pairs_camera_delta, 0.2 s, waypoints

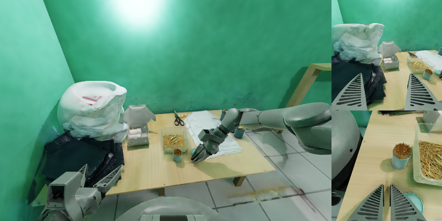R 164 286 773, -53 76 37, -20 -53 82, 16. L -230 212 494, 1 -19 98, 100 1 -1, 119. Base. Camera 678, 0 -84 -54

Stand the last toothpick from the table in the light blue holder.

R: position x=+0 y=+2 z=+0 rotation rx=+0.0 ry=-0.2 rz=+0.1 grip=-9 | L: position x=+0 y=+0 z=+0 grip=-1 | base forward=+0 left=+0 turn_left=+0.0
